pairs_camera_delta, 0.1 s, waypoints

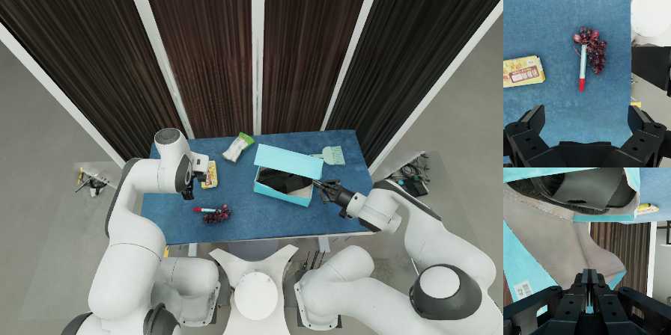R 278 68 1091, -74 -44 51, -64 69 -33, 1. L -227 74 993, 2 49 87, -1 87 -49, 85. Camera 1213, -2 -48 -88

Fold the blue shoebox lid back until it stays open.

R: position x=+9 y=-31 z=-12 rotation rx=-3.0 ry=+1.5 rz=+0.5 grip=-1
